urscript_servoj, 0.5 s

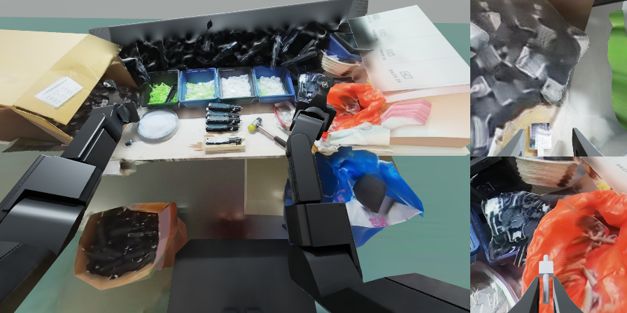R joints -14 -9 3 -87 22 -31 37, 637 -237 120, 80 -49 -35, -50 -86 9, 11. L joints 29 -29 -19 58 36 13 -35, 702 421 26, 72 18 -67, 24 -97 0, 36. Torso joints 114. Base. Camera 219 24 532, 50 0 -87, 0 -100 0
servoj([-0.2448, -0.1594, 0.0492, -1.5241, 0.3757, -0.5412, 0.6512]) # right
rq_move(228) # right
servoj([0.5106, -0.5060, -0.3380, 1.0190, 0.6265, 0.2331, -0.6065]) # left
rq_move(163) # left
set_torso([0.114])
set_base([0.000, 0.000, 0.0000])

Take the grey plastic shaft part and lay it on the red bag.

servoj([-0.4170, -0.1881, 0.0081, -1.2809, 0.3864, -0.9069, 0.6553]) # right
rq_move(243) # right
servoj([0.5165, -0.5060, -0.3380, 1.0118, 0.6265, 0.2331, -0.6066]) # left
rq_move(159) # left
set_base([0.000, 0.000, -0.0006])
